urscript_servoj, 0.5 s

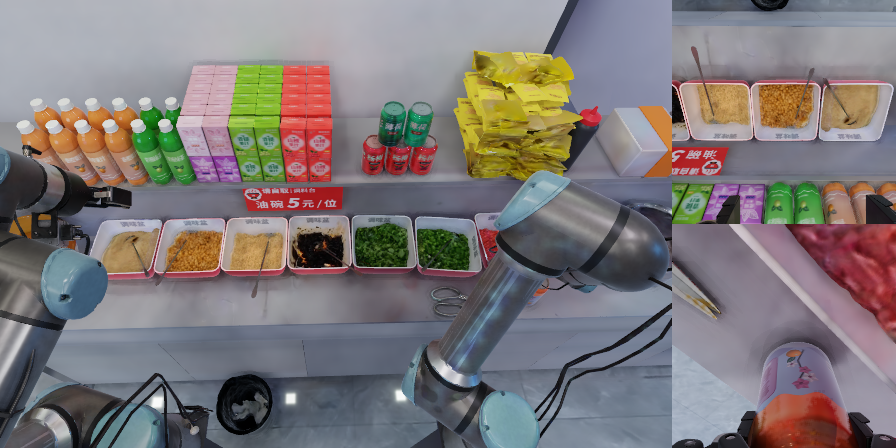R joints 52 -61 119 -145 -115 98, 405 -638 78, -30 -29 -91, 71 -71 0, 66. L joints 72 -127 112 -104 -81 -17, 377 410 546, 50 0 -87, -1 100 -1, 88. Camera -115 -7 1170, 57 -3 -82, -3 -100 2
servoj([0.9072, -1.0618, 2.0820, -2.5278, -2.0037, 1.7108]) # right
rq_move(63) # right
servoj([1.2530, -2.2143, 1.9540, -1.8141, -1.4168, -0.2905]) # left
rq_move(0) # left

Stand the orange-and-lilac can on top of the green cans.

servoj([0.9079, -1.1084, 2.0747, -2.4742, -2.0037, 1.7116]) # right
rq_move(115) # right
